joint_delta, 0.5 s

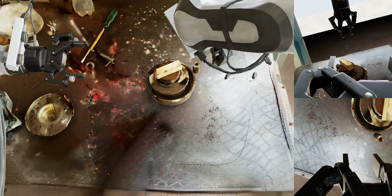R joints 19 4 6 -124 -3 129 90, 503 -81 206, 3 -3 -100, 91 42 2, 45. L joints 13 30 15 -117 -71 70 -15, 492 255 218, -2 -100 0, -97 2 -25, 89. Camera 2 -1 852, 50 11 -86, 6 -99 -10

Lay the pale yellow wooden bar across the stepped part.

R489444490455529477453501
